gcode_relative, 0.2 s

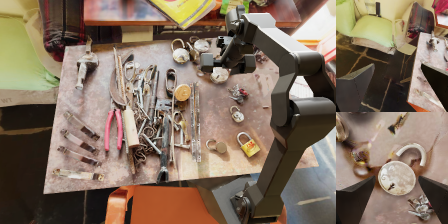R 428 -473 20, 9 -4 -99, -43 -90 0, 79. L 360 314 277, 77 1 -64, 1 -100 0, 86. Camera 188 -131 564, 30 -15 -94, -41 -91 1

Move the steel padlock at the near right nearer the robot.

T1 G91 G1 X-0.4 Y0.0 Z-4.3 A0.0 B0.2 C0.1 S38.9
